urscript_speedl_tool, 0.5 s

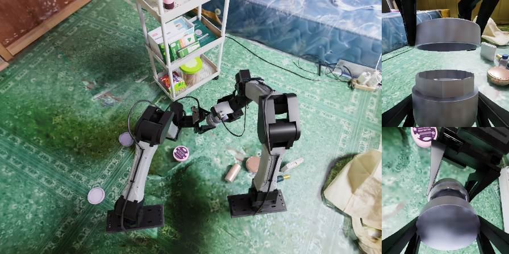R 117 847 515, -48 87 5, -45 -30 84, 64. L 79 907 521, 99 11 10, 9 10 -99, 64. Camera 1070, -2 88 47, 100 2 0

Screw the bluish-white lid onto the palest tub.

speedl(in_tool([0.002, 0.010, 0.030, 0.00, 0.00, -0.06]), a=5) # right
rq_move(194) # right
speedl(in_tool([0.000, 0.000, 0.000, 0.00, 0.00, 0.00]), a=5) # left
rq_move(193) # left
